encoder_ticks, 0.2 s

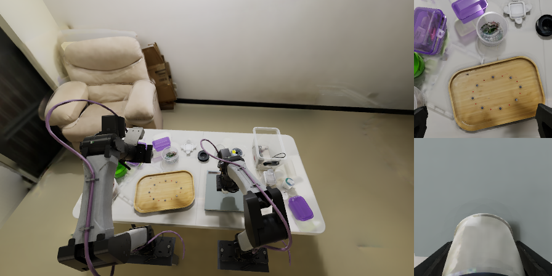R joints 16 89 57 -57 0 12, 247 -129 92, 1 0 -100, 7 -100 0, 48. L joints 12 74 91 -79 7 11, 276 238 319, 48 -2 -88, -1 -100 1, 90. Camera -83 -49 875, 64 3 -77, 5 -100 1
2226,3059,2695,1395,2045,2185,48,2186,2890,3080,1153,2127,2171,90

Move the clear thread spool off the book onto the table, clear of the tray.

2448,3036,2659,1398,2042,2444,43,2186,2890,3080,1153,2127,2171,90
